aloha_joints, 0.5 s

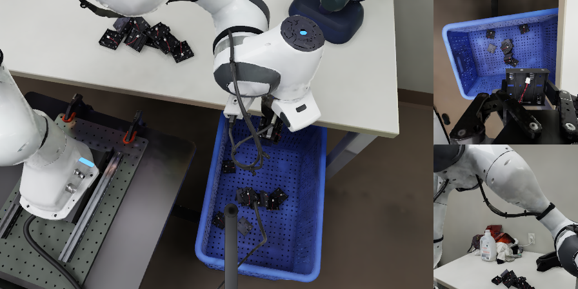R joints -36 14 -31 -128 11 140 15, 212 -504 112, 0 0 -100, 100 -1 0, 63. Camera -152 -481 831, 37 12 -92, 30 -95 0
[-0.630, 0.240, -0.545, -2.226, 0.188, 2.442, 0.258, 0.71]

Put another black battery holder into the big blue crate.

[-0.680, 0.288, -0.569, -2.167, 0.229, 2.417, 0.206, 0.25]
